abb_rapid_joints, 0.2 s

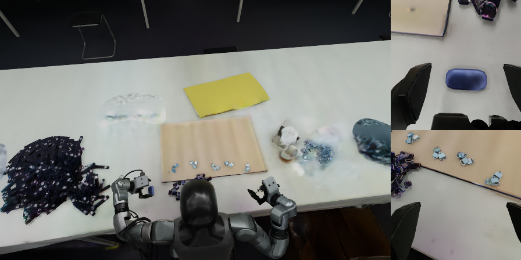R joints 11 -36 -66 -49 16 74 85, 169 -266 165, 70 39 -60, 42 -90 -9, 82. L joints -20 62 5 18 -11 -4 -92, 233 238 51, 10 -68 -73, -99 -14 0, 72. Camera -99 30 1099, 53 -4 -84, -7 -100 0
T_ROB_R: MoveAbsJ [11.0,-36.3,-66.0,-48.6,15.5,73.5,85.3], vmax, fine, tool0;
T_ROB_R: g_MoveTo 81.8;
T_ROB_L: MoveAbsJ [-19.5,61.5,4.8,17.9,-10.7,-3.7,-91.6], vmax, fine, tool0;
T_ROB_L: g_MoveTo 72.2;

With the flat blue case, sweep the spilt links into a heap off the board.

T_ROB_L: MoveAbsJ [-20.4,62.0,3.2,19.7,-10.8,-5.3,-91.8], vmax, fine, tool0;
T_ROB_L: g_MoveTo 71.9;
